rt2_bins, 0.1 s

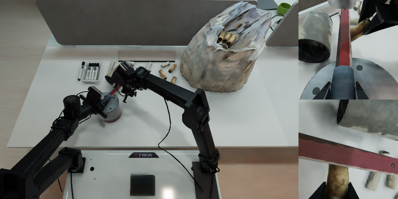R 356 70 125, 44 21 -87, 86 -39 34, 23. L 280 183 133, 72 -55 -41, -62 -78 -4, 26. Camera -158 -18 879, 51 -1 -86, 0 -100 1

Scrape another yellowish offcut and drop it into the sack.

0 128 129 128 128 128 128 255 128 128 128 128 128 128 255
